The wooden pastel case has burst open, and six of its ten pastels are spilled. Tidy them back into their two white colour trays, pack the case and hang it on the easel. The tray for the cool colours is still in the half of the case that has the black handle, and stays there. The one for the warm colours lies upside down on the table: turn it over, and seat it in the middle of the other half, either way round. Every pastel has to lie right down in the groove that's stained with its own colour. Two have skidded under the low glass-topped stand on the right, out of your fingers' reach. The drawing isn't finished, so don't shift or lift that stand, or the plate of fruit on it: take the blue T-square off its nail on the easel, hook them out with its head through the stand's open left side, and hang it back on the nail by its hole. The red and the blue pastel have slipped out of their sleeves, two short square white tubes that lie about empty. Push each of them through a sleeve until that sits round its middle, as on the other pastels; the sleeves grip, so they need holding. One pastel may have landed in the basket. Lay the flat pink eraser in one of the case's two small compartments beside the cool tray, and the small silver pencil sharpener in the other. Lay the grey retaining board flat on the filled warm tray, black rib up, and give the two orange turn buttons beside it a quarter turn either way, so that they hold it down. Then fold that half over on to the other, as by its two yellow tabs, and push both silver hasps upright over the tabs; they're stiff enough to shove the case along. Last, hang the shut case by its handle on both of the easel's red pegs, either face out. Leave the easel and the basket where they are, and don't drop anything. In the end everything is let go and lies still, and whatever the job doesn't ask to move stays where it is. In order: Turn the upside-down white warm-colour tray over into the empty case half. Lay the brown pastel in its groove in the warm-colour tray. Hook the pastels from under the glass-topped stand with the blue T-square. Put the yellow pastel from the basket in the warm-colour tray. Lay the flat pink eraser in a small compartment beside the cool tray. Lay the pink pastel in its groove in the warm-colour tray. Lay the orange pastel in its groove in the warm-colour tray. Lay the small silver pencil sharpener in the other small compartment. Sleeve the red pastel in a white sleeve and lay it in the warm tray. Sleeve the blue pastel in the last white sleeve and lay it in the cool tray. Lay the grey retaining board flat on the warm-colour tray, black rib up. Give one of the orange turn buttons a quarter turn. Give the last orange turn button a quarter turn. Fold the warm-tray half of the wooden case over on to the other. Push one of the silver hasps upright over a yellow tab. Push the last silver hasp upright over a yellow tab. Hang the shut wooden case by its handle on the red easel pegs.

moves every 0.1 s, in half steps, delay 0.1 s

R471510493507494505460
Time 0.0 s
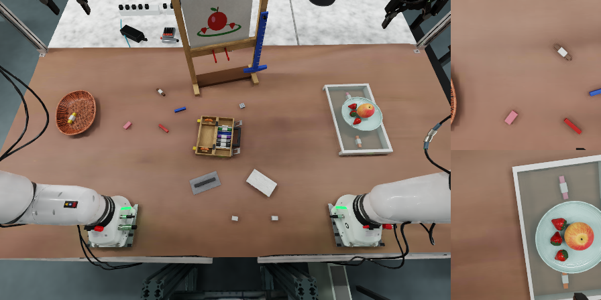C570 R643620397498600492600501492089e637566285 L382604400496600507600504502090e376564282

R444518486513488513460
R440518484513488513460
R429520470518484516460
R420520462521482519475
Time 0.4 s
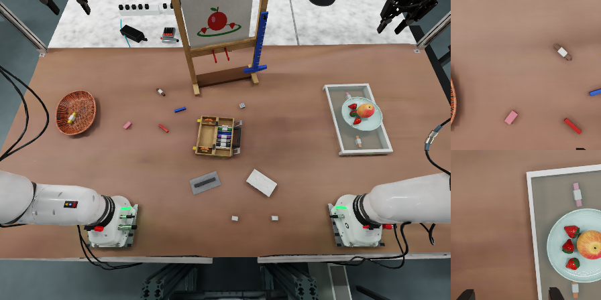C570 R636623398494600496600506497048e637565282 L382604400496600507600504502090e376564282

R409522456525480521483
R433516457518484516495
R432518455520484515500
R426520457521484519500
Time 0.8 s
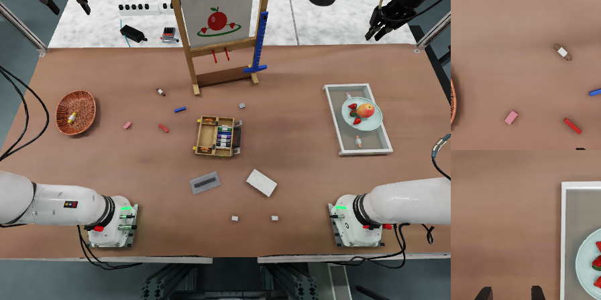C570 R624626395484599505599515508032e636563272 L382604400496600507600504502090e376564282

R413524460525482521500
R434518464518486516500
R431520461520484515500
R426518460522482518500
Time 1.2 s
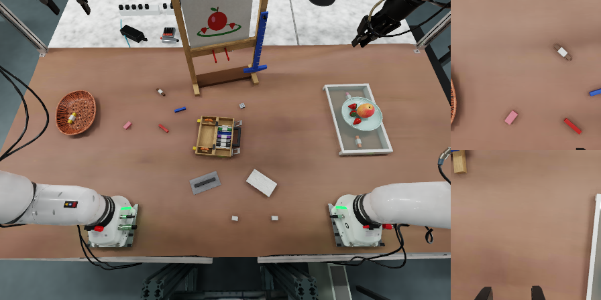C570 R613630392476596511596522517032e635562264 L382604400496600507600504502090e376564282

R414522462525480521500
R437516464518486516500
R435516463520486515500
R428514463522484518500
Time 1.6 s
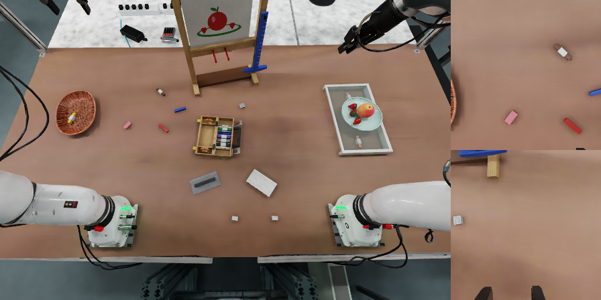C570 R602634389467593517592528527032e636562258 L382604400496600507600504502090e376564282

R415518464525482521500
R437512464520486515500
R437514464520486515500
R429512465522486518500
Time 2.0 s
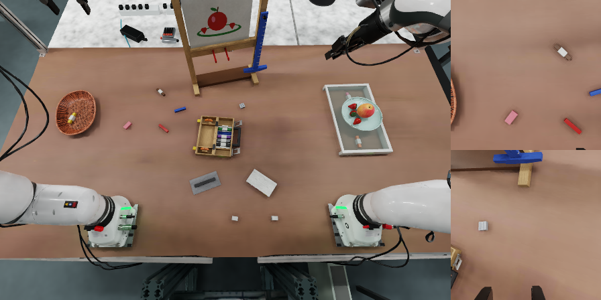C570 R592637387459589521588532536032e636562255 L382604400496600507600504502090e376564282

R418516464525482521500
R439512467520488515500
R439512464520488515500
R432510465522486518500
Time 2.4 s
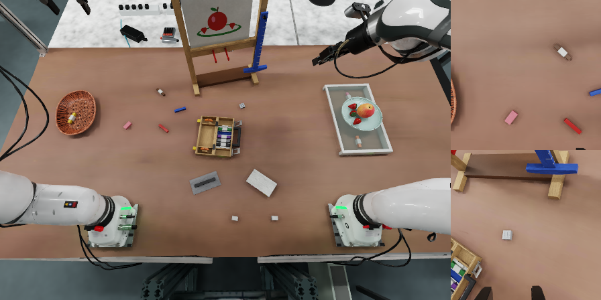C570 R580641384448582526581536547032e637562252 L382604400496600507600504502090e376564282

R420512462525482521500
R442510467520486515500
R442510467520486515500
R436508470521486516500
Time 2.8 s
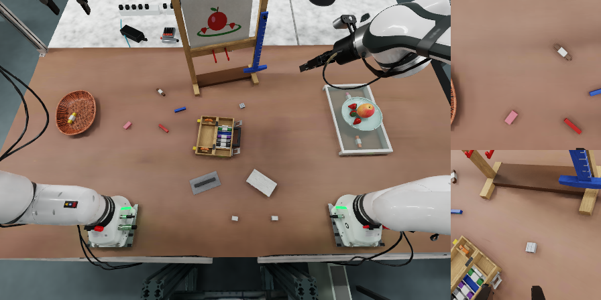C570 R570644381441576528574538555032e638562252 L382604400496600507600504502090e376564282

R424512467525484521500
R446510472518488516500
R446514475517488514500
R438516478518486516500
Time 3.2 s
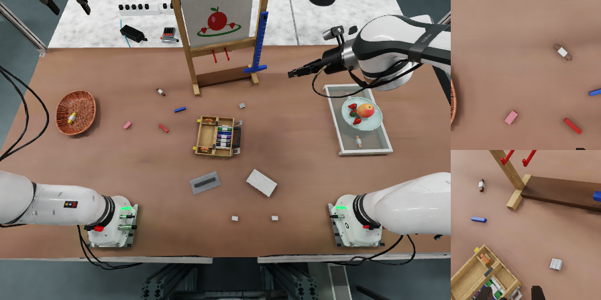C570 R559646376432567529566538565032e639562253 L382604400496600507600504502090e376564282

R424520480524484519500
R443520487517488512500
R441526489517488512500
R434524489517486514500
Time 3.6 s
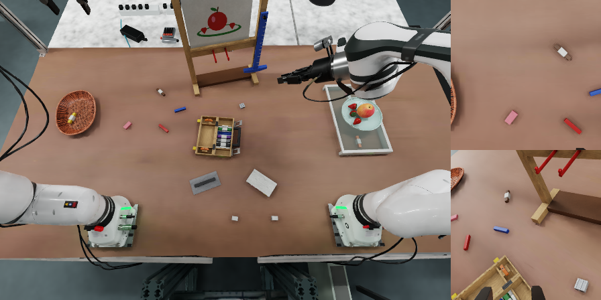C570 R549649372424559529557538573032e638562255 L382604400496600507600504502090e376564282

R422522487522484518500
R441518494516488513500
R434516495517486514500
R424512496520484518500
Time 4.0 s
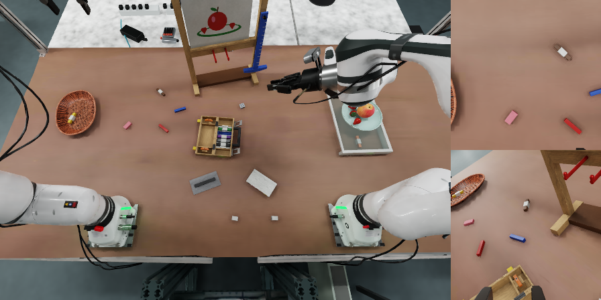C570 R538653369417549528548534581032e635562261 L382604400496600507600504502090e376564282

R411514493522482521500
R432514496516486516500
R427518496517486514500
R420516494518486516500
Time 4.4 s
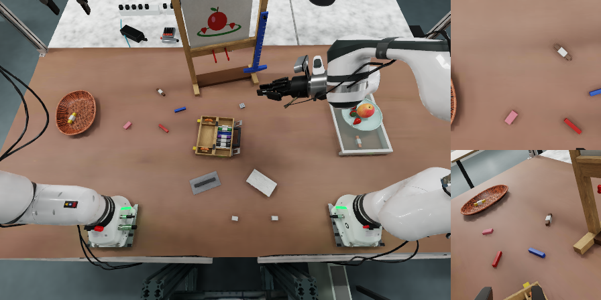C570 R530656367412541525539531587032e631563266 L382604400496600507600504502090e376564282

R407516488522484521500
R427514493517488514500
R425518494517486514500
R420518494518486516500
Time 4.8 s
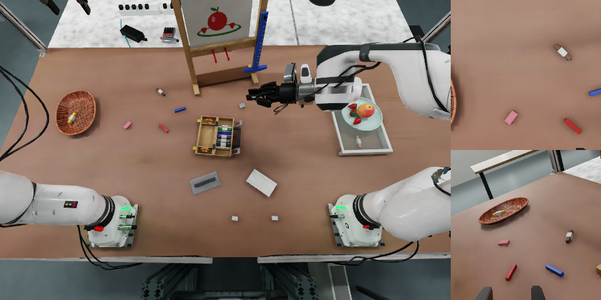C570 R518659363407530520528525593032e625564273 L382604400496600507600504502090e376564282

R409518490522484521500
R428516495516488516500
R424522493516488516500
R417520493518486516500
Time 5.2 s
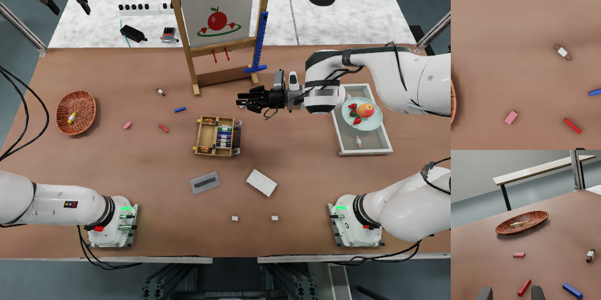C570 R509663361404522515520520596032e620567280 L382604400496600507600504502090e376564282

R416516492520486518500
R410520489521484519500
R413522492520486518500
R424520496517488517500
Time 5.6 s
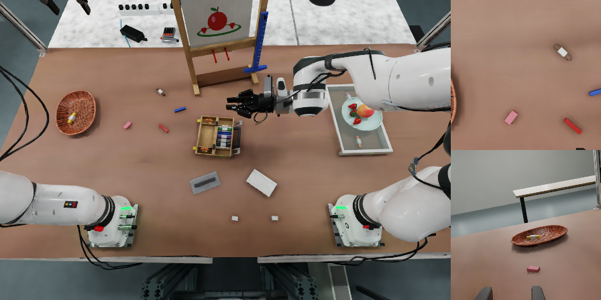C570 R497665357401512508509512599032e614571287 L382604400496600507600504502090e376564282

R433516498514490514500
R442510499513492513500
R449506501512494511500
R456502500510496510500
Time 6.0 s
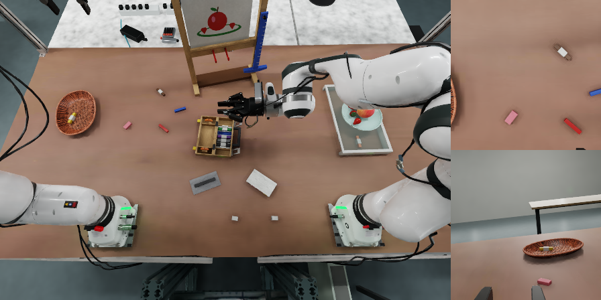C570 R490669356400506502503506600032e608575293 L382604400496600507600504502090e376564282

R467498501506498508500
R473498502506500508500
R473498502506500508500
R473498502506498508500
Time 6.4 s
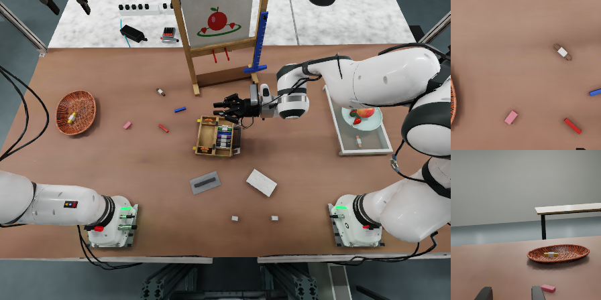C570 R486669355400504501501503600032e606577295 L382604400496600507600504502090e376564282

R472500500506498508500
R472500500506498508500e474516506
R476500499505498506500e476514502
R481500502
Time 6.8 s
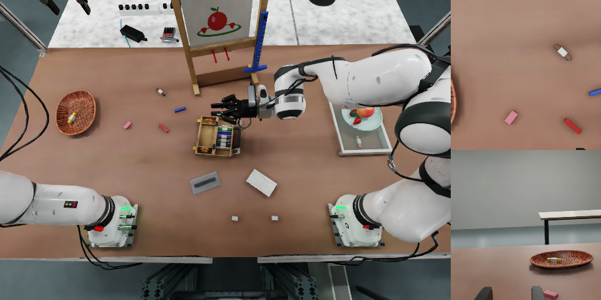C570 R484670354400502498498502600032e604579296 L382604400496600507600504502090e376564282

R487498506
R492494509
R495492509
R495494509
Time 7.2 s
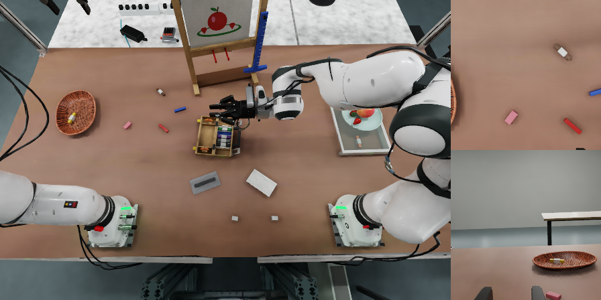C570 R483670354400501498498501600032e602579296 L382604400496600507600504502090e376564282

R495496507
R494498502
R497500500
hold
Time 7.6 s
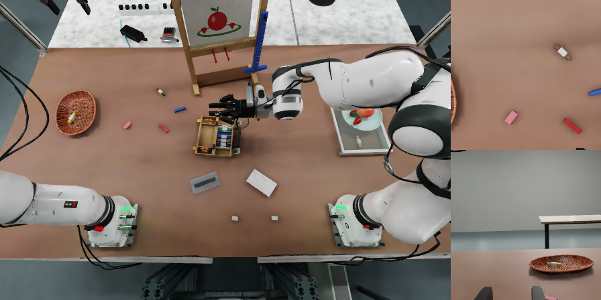C570 R482670355400500499499500600032e602580296 L382604400496600507600504502090e376564282

hold
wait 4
R521500501 L520514486500508500500
R541500500 L542528473500516500500
R564500499 L562542459500526500500
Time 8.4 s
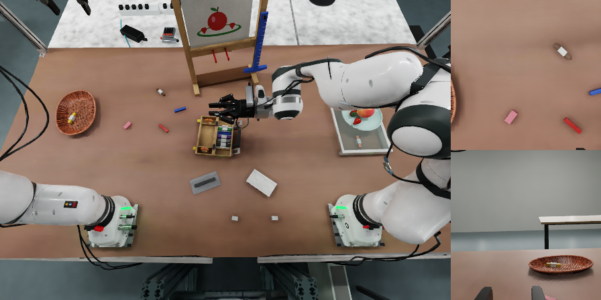C570 R483670356400500499499500600032e602580296 L384606400496600506600504500090e376564281

R583500494 L573546447500530500500
R594496488 L574546439500532500500
R581490482 L556532446503526500500
R579484476 L554532445504526499500
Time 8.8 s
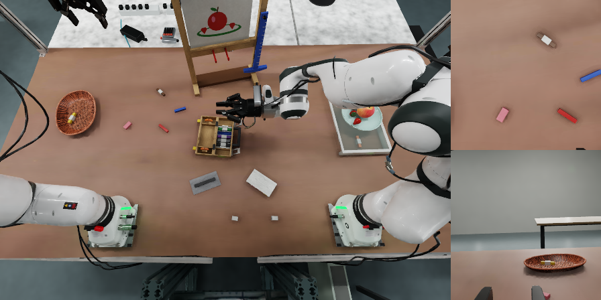C570 R493672359400499501501501600032e605579297 L396614394496600505599505485090e377563275

R576482473 L555536444503526497500
R581482472 L563542441503530497500
R571484473 L553534448503524497500
R569484474 L556536449502524499500
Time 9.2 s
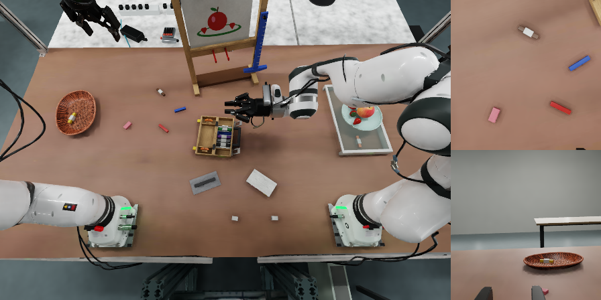C570 R500671358400499501501500600032e608577296 L404619389496600505596506474090e377562270

R566486474 L559536446500526497500
R566486474 L566540445502530496500
R556486474 L554532453502526496500
R554486474 L556534451502526496500
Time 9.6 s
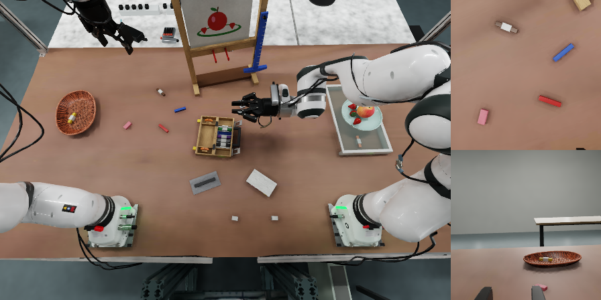C570 R507671359400499501501500600032e611575296 L413626383496600505592506462090e378562266

R551486474 L558536447502526496500
R551486474 L565540444502530496500
R546486475 L554532453503524497500
R541486474 L555532450503524497500
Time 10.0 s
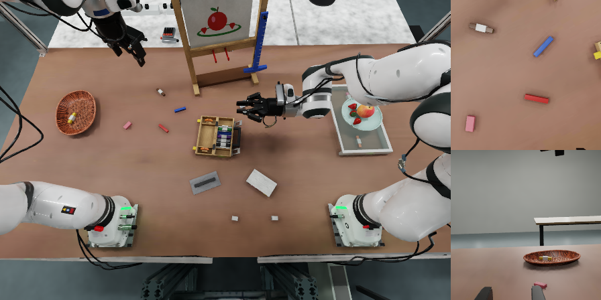C570 R511671358400499501501500600032e612575295 L422632377497600505587505451090e378562263

R538486474e517482473 L557532450502526496500
R537488472e517482473 L564538445502530496500
R531488472 L553530454502524496500
R521488469 L553532451502524496500
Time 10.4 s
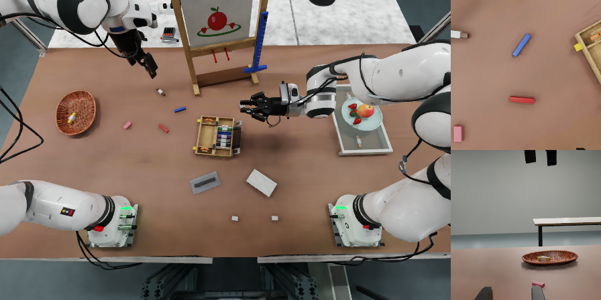C570 R515671359400499501501500600032e613574295 L432639370497600505579505439090e379562261

R516488469 L557532450502526496500
R516488469 L564536445502530496500
R516488469 L551530452502524496500
R514488470 L553530451502526496500
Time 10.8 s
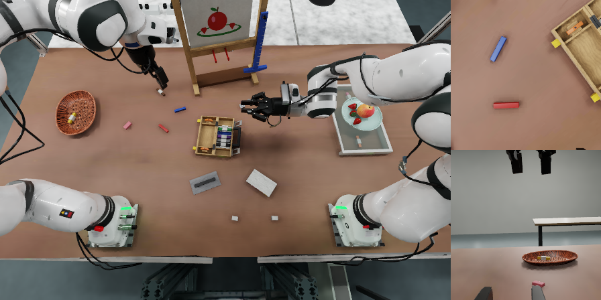C570 R515671358400499500500500600032e613574294 L440644365498600505572505431090e379562260

R514488476 L556532451502526496500
R510490484 L562536446500530497500
R506494492 L551530455500524497500
L554532455500524497500
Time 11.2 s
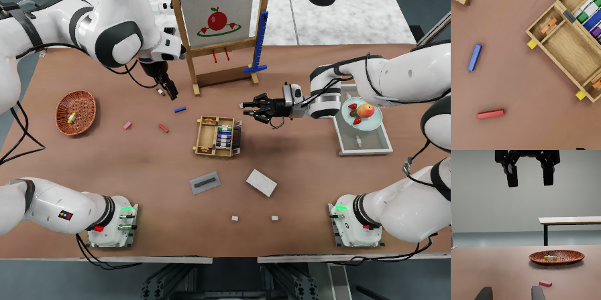C570 R517669355400499499499499600032e615572292 L449650358498600505561505421090e380562259

R498504504 L558536457499526496500
R497508505 L567542452499530496500
R497508505 L558536460499524496500
R497506505 L561540460497524497500
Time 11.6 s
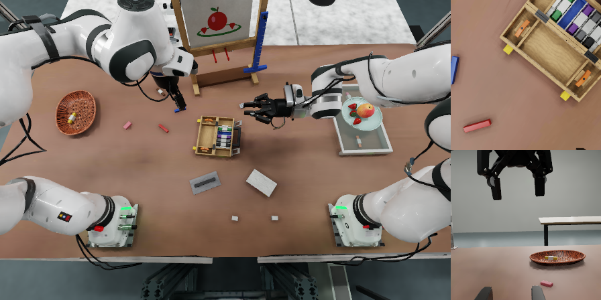C570 R518669355400500499499500600032e615572291 L457656351498600505551505414090e381562260

R495504504 L565542459497526497500
R495504504 L572546456497530497500
R495504504 L560538463497524497500
R495502504 L562540462497526497500
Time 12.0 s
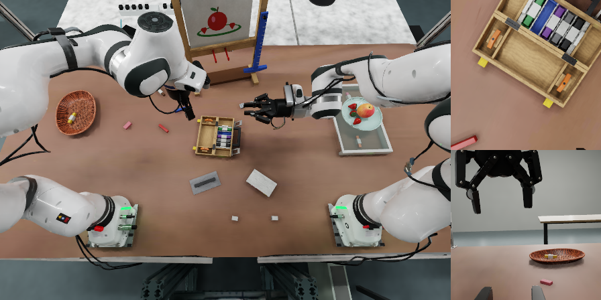C570 R518669355400500499499500600032e615572291 L466662345499600504540504408090e383562262

R495502504 L562542462497528497500
R495502504 L569546458499530498500
R495504504 L557538466499524498500
R497504503 L559540464499526498500
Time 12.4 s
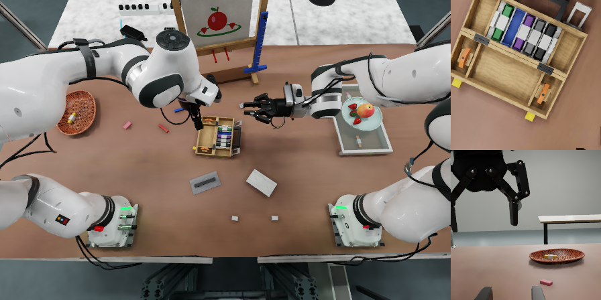C570 R517669355400500499499500600032e615572291 L474667339500600503530503405090e385562264

R498506501 L560542466500528500500
R498506501e487504500 L566544464502530499500
R498504501e487504497 L557538471503526500500
L558538470503528500500
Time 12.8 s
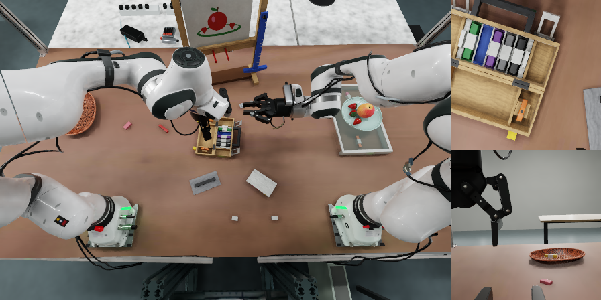C570 R517670355400501499499500600032e615572291 L482674332501600502518502402090e389563268

L561540470501530502500
R503494503 L570542465501532502500
R504494505 L562534475501526502500
R503496503 L566536474501526502500
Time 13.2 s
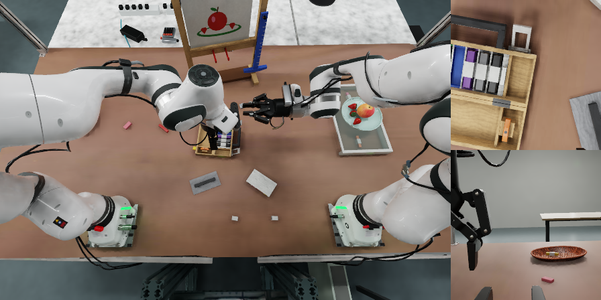C570 R517670355400501498498500600032e614572291 L490680325501600502505502400090e393565272

L571538473500528500500
L577542468502532499500
L568534475502526499500
L570536471500528500500
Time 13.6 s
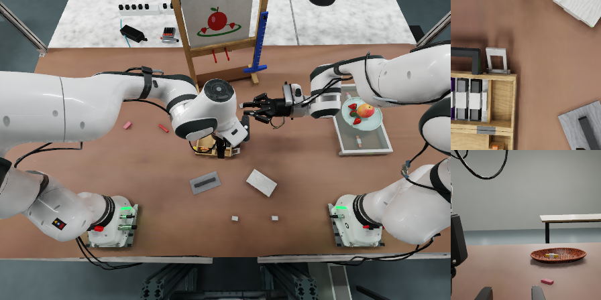C570 R517670355400500498498500600032e614572291 L498686319501600501492501400090e398567277

L572538471500528500500
L579542466500532500500
L570536471500526500500
L571538470500526500500
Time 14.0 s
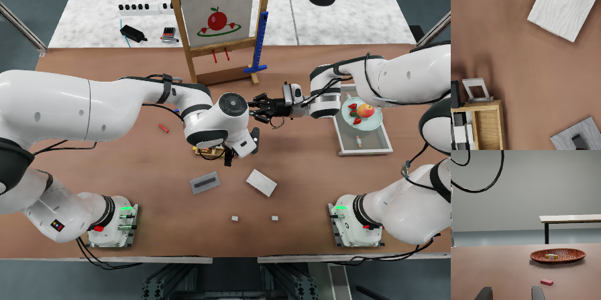C570 R517669355400500499499500600032e613572291 L506692313500600501480501402090e404570282

L575540469502528499500
L582544464502532499500
L571536470500526497500
L573538469499526498500
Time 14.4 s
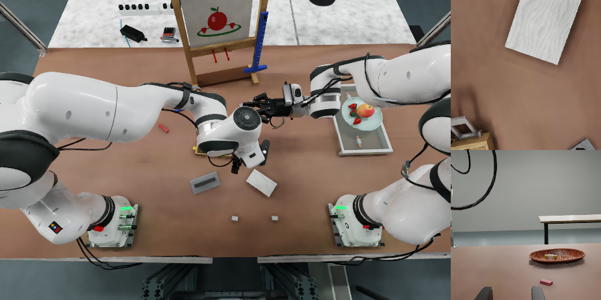C570 R517669355400500499499500600032e613572291 L514698307500600501468501405090e411575286

L575540469499528498500
L577542468500530500500
L582546461500532500500
L583548460500532500500
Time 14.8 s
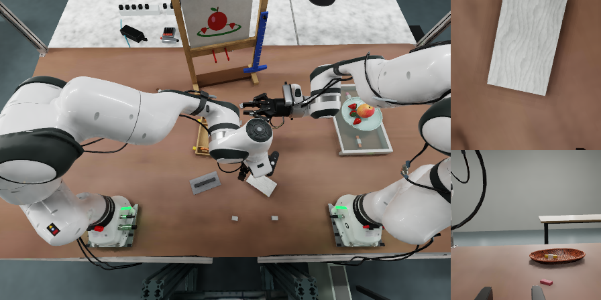C570 R517669355400500499499500600032e613572291 L523704301500600500456500410090e418581289

L571540470500526500500
L559540480501522502500
Re492500494 L546536490501520502500
Re491500492 L539532497503518500500
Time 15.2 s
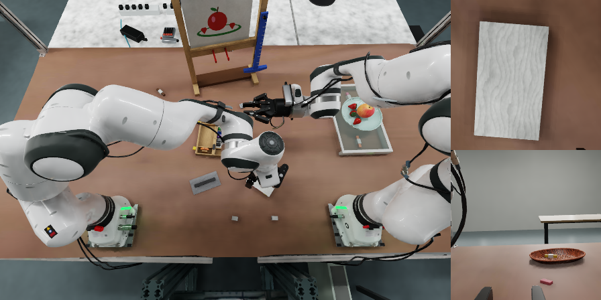C570 R517669356400500499499500600032e613572291 L532712294501600498445499416090e425588291

L530524501504514502500
L524522504504510502500
L519520505504506502500
L516518507504506502500
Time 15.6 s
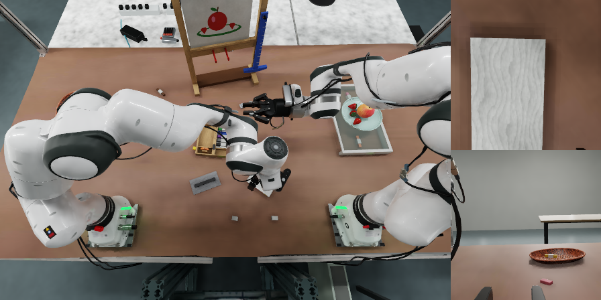C570 R517669355400500499499500600032e612572290 L534715293500600498443498418090e428591292

R503500503 L515518509504504499500
L515516509
L515516509
L515516509
